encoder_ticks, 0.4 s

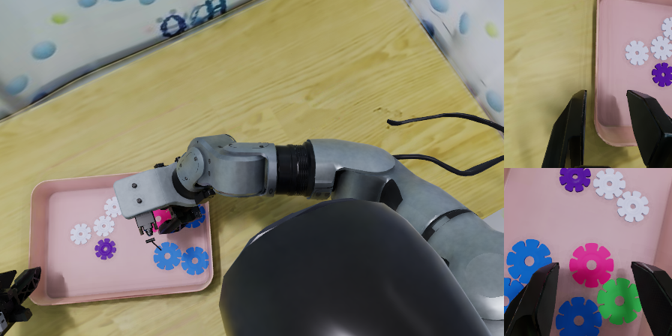R joints -74 -5 54 18 17 55 41, 258 124 42, 2 57 -82, 100 -5 -1, 52. L joints 9 88 6 6 -71 35 -34, 241 318 64, 50 -32 -81, -30 -94 19, 31. Camera 87 48 713, 25 -11 -96, -39 -92 0
1212,1996,2658,2251,2239,2679,2509,52,2148,3046,2122,2119,1245,2448,1661,31

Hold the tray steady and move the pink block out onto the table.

1221,2006,2669,2279,2232,2652,2507,51,2111,3024,2076,2144,1272,2433,1648,31
